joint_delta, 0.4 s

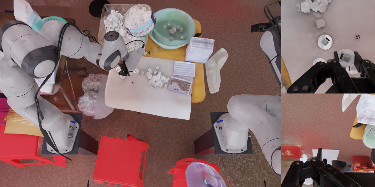R joints -3 -62 -8 -160 -2 127 -10, 352 -524 396, 48 2 -88, -3 100 1, 87. L joints -31 12 -17 -144 -14 161 -101, 314 98 59, -5 -17 -98, -91 42 -3, 32. Camera -265 11 1217, 36 2 -93, 0 -100 -2

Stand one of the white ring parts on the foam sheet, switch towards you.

L512462488463547475683468
